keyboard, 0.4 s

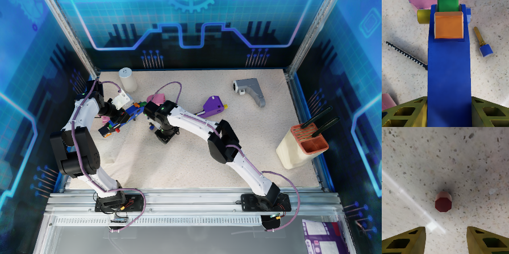R -121 901 458, -7 99 8, 63 -1 78, 35. L -313 824 537, 37 86 35, 66 2 -75, 33. Camera 951, -1 87 49, 100 2 0

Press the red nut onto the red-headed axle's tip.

R> a1 f17 q1 z2 L> x14
